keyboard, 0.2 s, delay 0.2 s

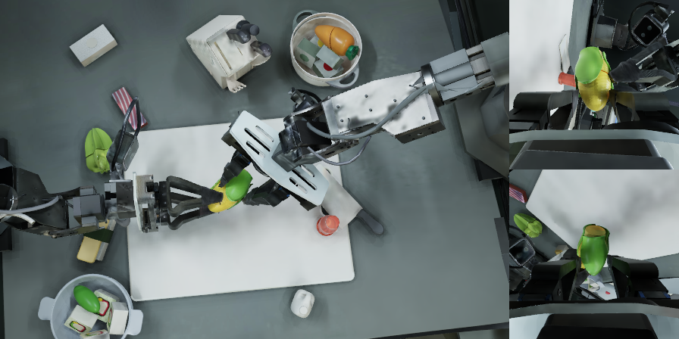R -22 723 118, -53 82 -20, 74 34 -59, 32. L -55 736 101, 98 15 14, 13 -97 19, 30. Camera 846, 0 98 20, 100 0 0

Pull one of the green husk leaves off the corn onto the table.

R> d6 r12 w2 x7 L> r1 x30
